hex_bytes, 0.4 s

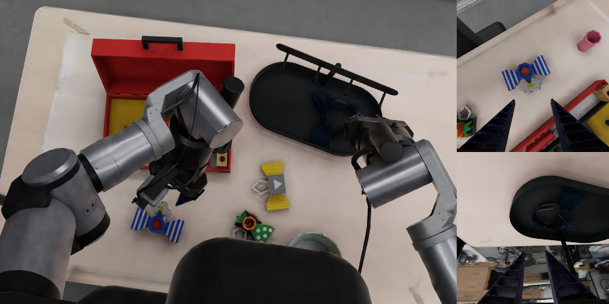R 279 1105 275, 6 89 46, -99 1 11, 33. L -123 1127 126, -33 84 -43, -78 2 62, 57. Camera 1222, 0 98 18, 100 0 0

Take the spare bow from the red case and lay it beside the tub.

80480180C800800800AAF71F82579C60D7FBB0496E
